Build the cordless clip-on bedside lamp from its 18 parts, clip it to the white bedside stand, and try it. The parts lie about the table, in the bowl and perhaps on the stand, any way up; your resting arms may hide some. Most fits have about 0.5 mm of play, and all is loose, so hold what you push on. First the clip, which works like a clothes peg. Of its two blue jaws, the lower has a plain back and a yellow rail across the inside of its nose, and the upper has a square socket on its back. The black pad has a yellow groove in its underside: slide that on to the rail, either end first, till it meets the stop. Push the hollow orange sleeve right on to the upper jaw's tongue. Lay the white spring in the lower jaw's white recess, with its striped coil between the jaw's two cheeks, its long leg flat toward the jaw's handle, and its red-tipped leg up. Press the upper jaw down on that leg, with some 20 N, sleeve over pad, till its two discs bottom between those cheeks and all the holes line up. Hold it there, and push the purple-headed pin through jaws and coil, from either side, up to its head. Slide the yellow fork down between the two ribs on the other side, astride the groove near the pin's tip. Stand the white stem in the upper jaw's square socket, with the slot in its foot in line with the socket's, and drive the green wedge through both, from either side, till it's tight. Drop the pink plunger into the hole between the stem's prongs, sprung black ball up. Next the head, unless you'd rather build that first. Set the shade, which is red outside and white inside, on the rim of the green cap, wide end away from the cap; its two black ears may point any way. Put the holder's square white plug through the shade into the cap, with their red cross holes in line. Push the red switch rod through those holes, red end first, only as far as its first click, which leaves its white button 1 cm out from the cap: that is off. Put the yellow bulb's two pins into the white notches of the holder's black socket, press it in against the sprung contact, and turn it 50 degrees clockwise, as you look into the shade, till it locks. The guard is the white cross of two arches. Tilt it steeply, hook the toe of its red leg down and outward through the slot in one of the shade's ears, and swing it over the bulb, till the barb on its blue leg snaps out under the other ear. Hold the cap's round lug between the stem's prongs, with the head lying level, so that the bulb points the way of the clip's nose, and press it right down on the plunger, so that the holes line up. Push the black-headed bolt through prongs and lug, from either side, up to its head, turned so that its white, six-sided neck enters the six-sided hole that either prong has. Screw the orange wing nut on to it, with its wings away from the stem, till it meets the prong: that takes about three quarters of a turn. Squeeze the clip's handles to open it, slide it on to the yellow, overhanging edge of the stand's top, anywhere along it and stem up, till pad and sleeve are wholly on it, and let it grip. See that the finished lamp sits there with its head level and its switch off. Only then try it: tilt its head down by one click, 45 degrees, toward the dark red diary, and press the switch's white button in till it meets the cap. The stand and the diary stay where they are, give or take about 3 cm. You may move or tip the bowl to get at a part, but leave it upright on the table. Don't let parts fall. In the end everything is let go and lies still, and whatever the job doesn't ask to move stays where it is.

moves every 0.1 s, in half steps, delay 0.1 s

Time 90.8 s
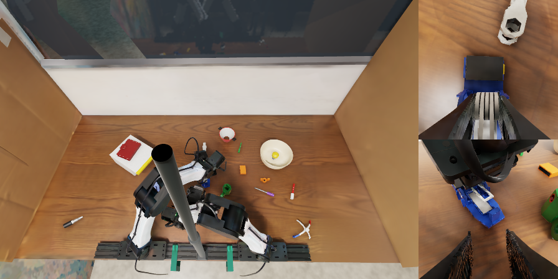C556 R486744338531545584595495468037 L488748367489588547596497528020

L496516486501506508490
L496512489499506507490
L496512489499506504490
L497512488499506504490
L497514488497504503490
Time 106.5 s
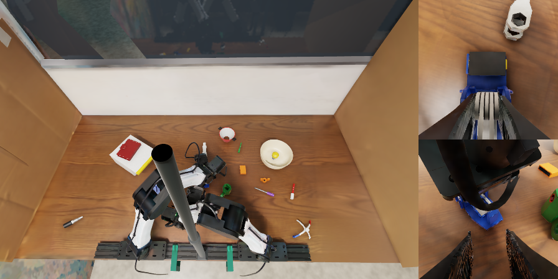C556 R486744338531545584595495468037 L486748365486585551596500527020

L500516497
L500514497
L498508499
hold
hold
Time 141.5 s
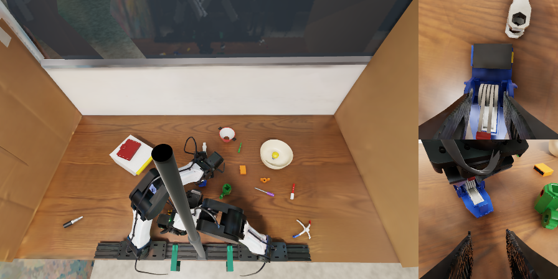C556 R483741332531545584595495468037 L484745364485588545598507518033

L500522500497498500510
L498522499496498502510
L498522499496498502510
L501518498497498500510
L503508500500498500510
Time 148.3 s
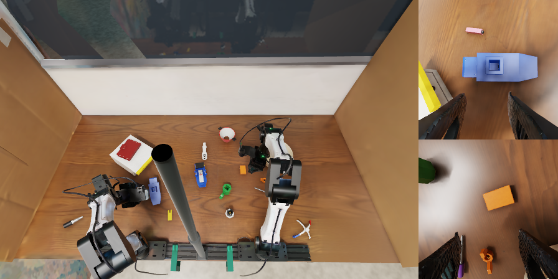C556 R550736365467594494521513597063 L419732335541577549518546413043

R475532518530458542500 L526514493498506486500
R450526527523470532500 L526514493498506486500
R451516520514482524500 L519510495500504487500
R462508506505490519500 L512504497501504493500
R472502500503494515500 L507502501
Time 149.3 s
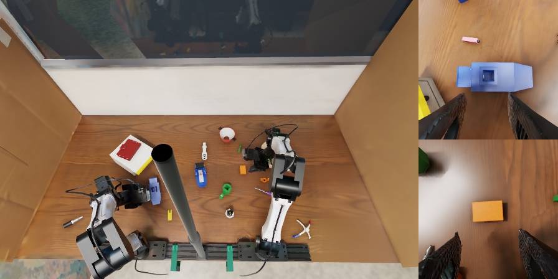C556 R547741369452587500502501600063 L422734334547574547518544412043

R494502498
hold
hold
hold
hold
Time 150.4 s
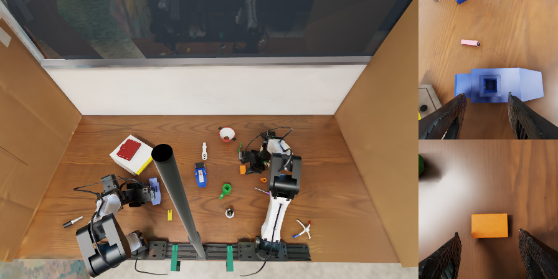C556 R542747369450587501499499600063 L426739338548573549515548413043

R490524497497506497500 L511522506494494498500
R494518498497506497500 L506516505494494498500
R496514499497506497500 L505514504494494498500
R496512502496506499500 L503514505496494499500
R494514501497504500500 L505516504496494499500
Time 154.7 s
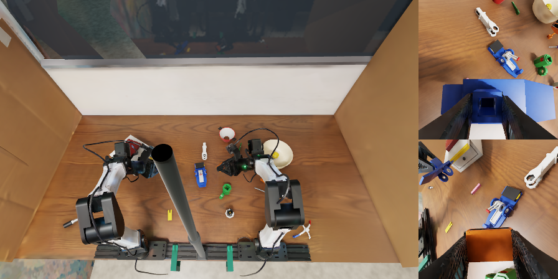C556 R506718358416550521551560562046 L443718360569565532571447454027

R444450442435546545490 L563452543406444438490
R447456442434546544490 L563452540403446442490
R450458444432546543490 L564452539399450444490
R449460449429552543490 L565454537396452447490
R449462454428556545490 L566456535396454450490
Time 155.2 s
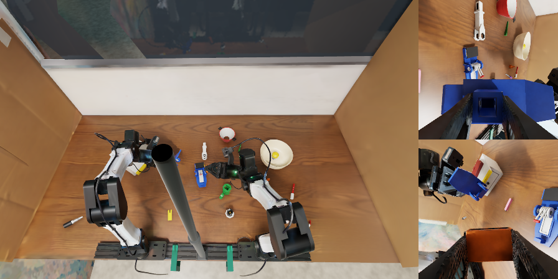C556 R492707349411531532541586531046 L454712368581556519553417520027

R456468465431558542490 L567456531393456455490
R466478478434558537490 L569456529390458458490
R487494507452548525490 L570458528388462461490
R504504534467538515490 L570460525384464463490
R513508531481526508490 L569462522383466467490
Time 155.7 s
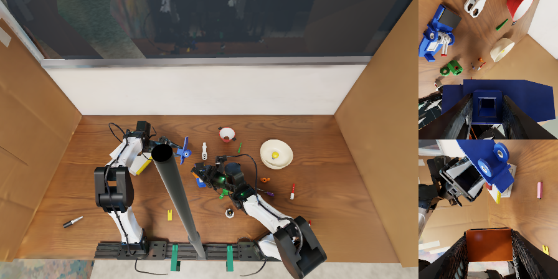C556 R482702345415526545526596493046 L467707373589545507522445580027

R511506519489516504490 L568464521383468470490
R508488509499508504490 L559466516399474475490
R508486506503506503490 L548470510413480481490
R507488503 L533490481435488489490
R506488502 L526508454453492495490
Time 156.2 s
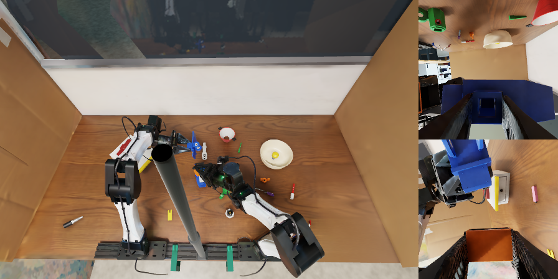C556 R483704347417528549524596485046 L477704376593536498503497600027

R504488501 L519510457468496498490
R503490500 L513492472484498497490
R504490498 L508472491
R503492497 L505470494
R501496498 L505474494
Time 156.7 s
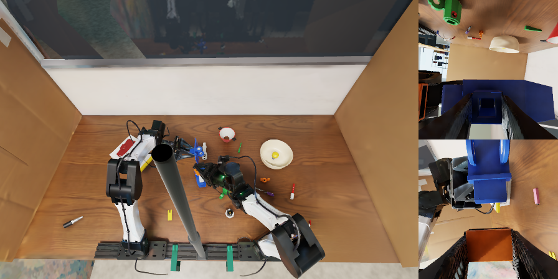C556 R483702347418526550523596487046 L479709371593536494501513599027

L503476493
R500504497 L504478495
R500504497 L504486495
R501504498 L504494498
R501504498
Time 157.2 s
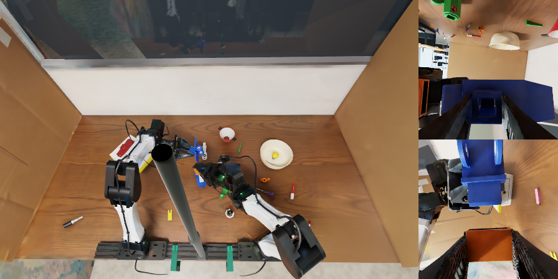C556 R483702347418526550523596487046 L479706370594535495501511599027

R501504498
R500504497
R501504498
R500504500
R500504500
R500504497
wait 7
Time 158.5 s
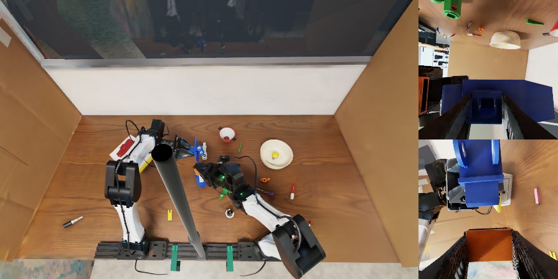C556 R483702347418527550523596487046 L479706370594534495502511599027

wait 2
R500498510
R498496519
R495496522502498501490
R495494522
R494484526
R492478527506496502490
R491476531507496503490
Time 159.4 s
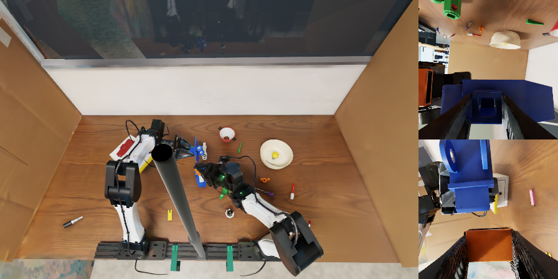C556 R484705349418529550525596485046 L479706370594534495502511599027

R489470532507496503490
R490470528507496503490
R490470522506498505490
R491474518506498505490
R492474517505498504490
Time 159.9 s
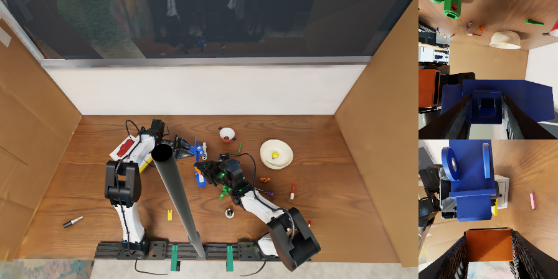C556 R483705351418528550525596487046 L479706370594534495502511599027

R492476517505498504490
R492476517505498504490
R494480513
R497488507
R497492503
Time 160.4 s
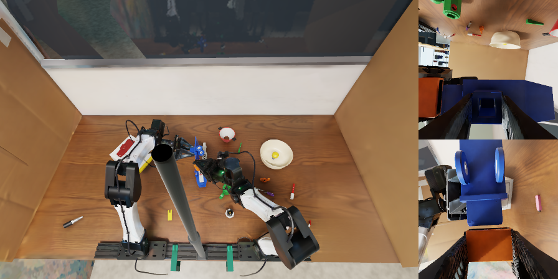C556 R482702353417526550524596489046 L479706370594534495502511599027

hold
hold
hold
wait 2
R499500507
R500502513
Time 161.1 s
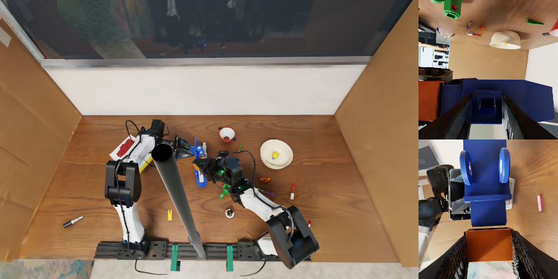C556 R482702353417526550523597489046 L479706370594534495502511599027

R501502511
R502502510
R501502511
R501500511
R501500508
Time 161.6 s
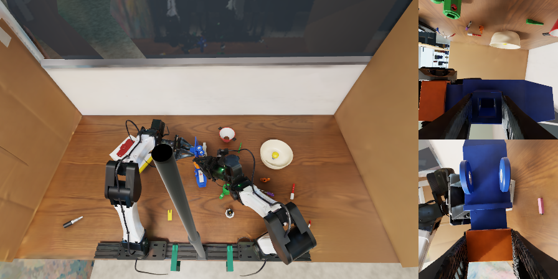C556 R482702356417526549523597489046 L479706370594534495502511599027

R502500504
hold
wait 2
R501502511
R499502520
R501502524
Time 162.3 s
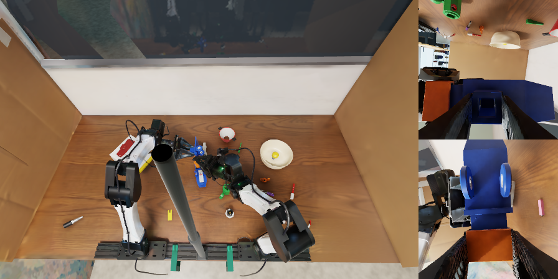C556 R482702358417526550523597489046 L479706370594534495502511599027

R501502521
R499500520
R501500518
R507498521503506500490 L505498491498504499490
R511498524504512498490 L508496486497504497490
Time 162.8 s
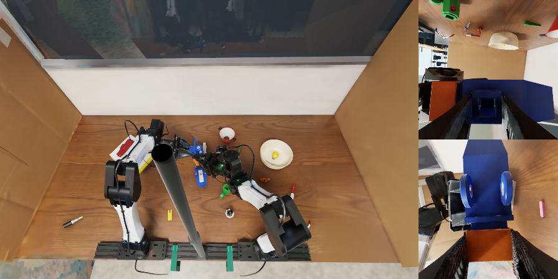C556 R482703359415525546523597489046 L479706371594535496500511599027

R515498530504514498490 L511496486497504497490
R516498528503516497490 L510496485495504496490
R514498527503514497490 L510496485495504496490
R514498527503514497490 L510496485495504496490
R512500520503512497490 L506498489
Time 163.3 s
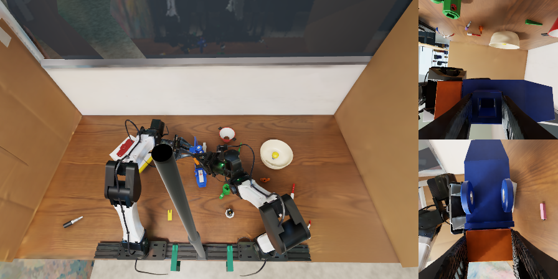C556 R482702360416525548523597489046 L479705370594534495501512599027

R511500519503512497490 L506498489
R511500519503512497490 L506498489
R511500519503512497490 L505498491
R511500519503510497490 L505498491
R511500519503512497490 L505498491
R511500519503512497490 L505498491
R507500511501506498490 L502500494
R502500504500502500490 L500500497498500499490
R500500500500500500490 L500500500
R498500499 L499500502500500500490
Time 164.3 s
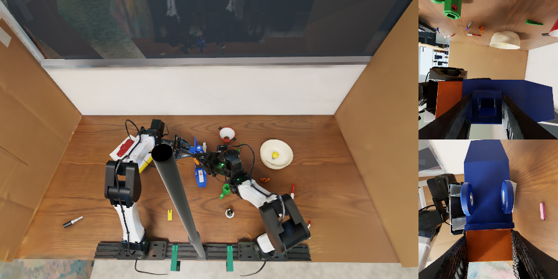C556 R482703360416525547523597489046 L479706370594534495501511599027

R498500499500500500516
R498500499500500500516
R498500499500500500514
R497504495 L497500507
R496504492 L494502508
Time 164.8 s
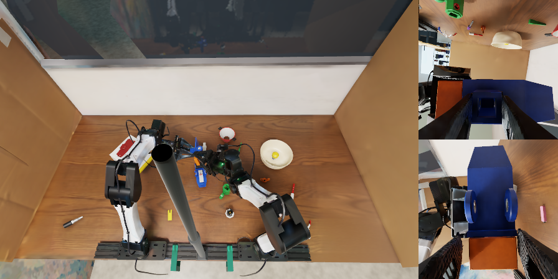C556 R482702361417525549523597490060 L480705369594534494502512599027

R496504492 L494502508
R525510466496496499500 L494502508
R554514443491496498500 L495502506
R565516442490498497500 L498502506
R558514454491498498500 L499502504
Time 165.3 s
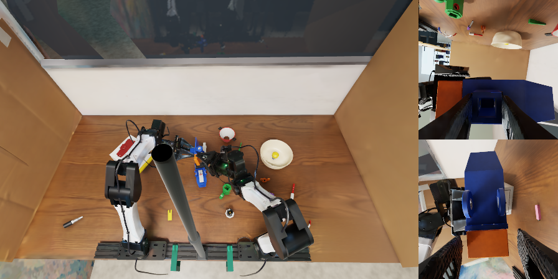C556 R489702358418527551523596487060 L480705369594534494502512599027

R558524495485508496500 L497502503
R569536529476518491500
R593554541466530488470
R611554550464538487470
R627558540462542487485
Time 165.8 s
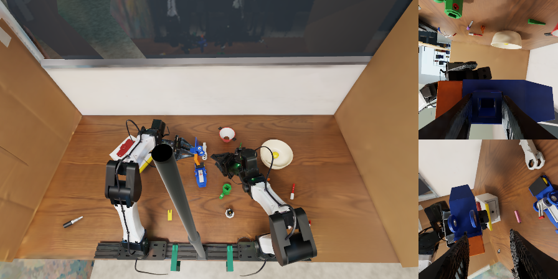C556 R507710363429543556525590464031 L480705370594534494502512599027

R635562534459544487500
R637560518458546489500
R639558506456546491500
R639556486453546491500
R641554475452546492500
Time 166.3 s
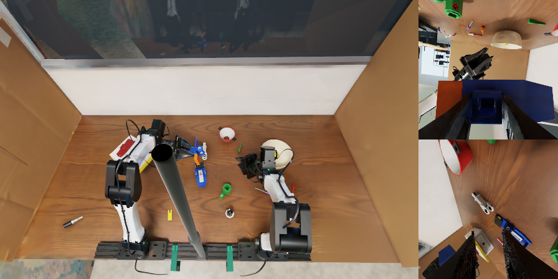C556 R534723366451566557515571431031 L480705370594534494502512599027

R636550455450546496500
R633546443450546498500
R624538422446546503500
R618534410445546505500
R604524399444544509500
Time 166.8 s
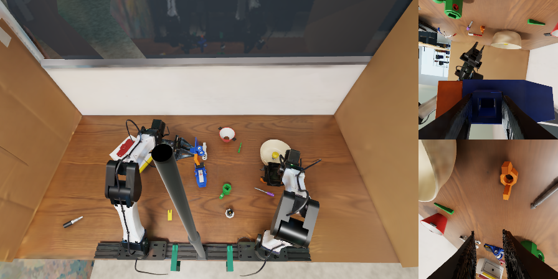C556 R565734350468587536482532407031 L480706370594534494502512599027

R593518390444544512500
R565512409457534512500
R545508428467526509500
R512520466482512506500
R493534492492506507500
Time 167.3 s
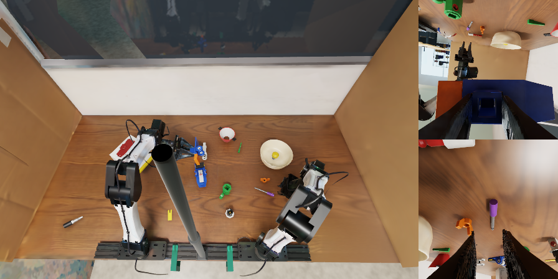C556 R579737333467593518458502409031 L479706370594534494502512599027

R483530499495502506500
R478522490494502508500
R474516484492504509500
R474514484492504509500
R475514483492502509500
R474514484492502509500
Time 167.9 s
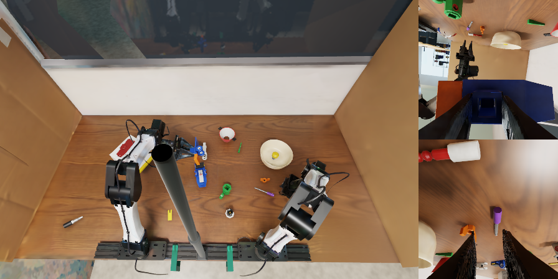C556 R580739335468593519458504409031 L479706370594534494502512599027

R477512487494502508500
R482508491495502506500
R489504494
R497500497
R498500499
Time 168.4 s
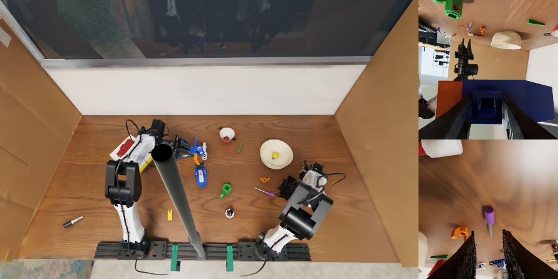C556 R577740333465592517457500410031 L479706370594534494502512599027

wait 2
R493520502
R489538504500500497500
R489534501
R488530498
R492526504
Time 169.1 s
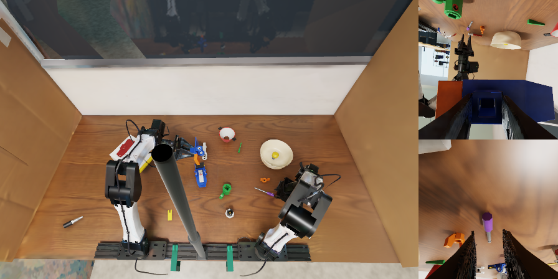C556 R575746334465592516457500410031 L479706370594534494502512599027

R490528502
R492526501
R496518502
R496516502
R496514505
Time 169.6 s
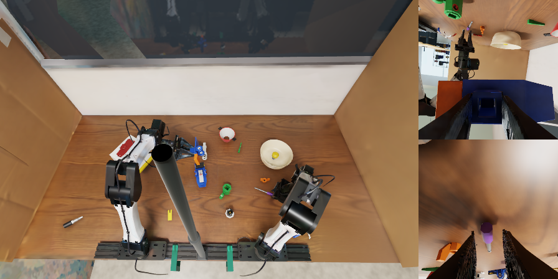C556 R573750334465592516457500410031 L479706370594534494502512599027

R493516505
R493514505500500500500
R496510502
R499506502
hold
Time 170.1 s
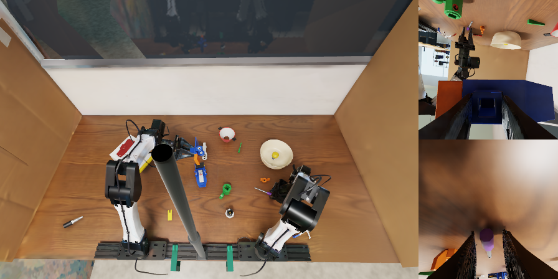C556 R572753335465592516457499410031 L479706370594534494502512599027

hold
hold
R500500503502500501469
R502500501500500500469
R502500501500500500488
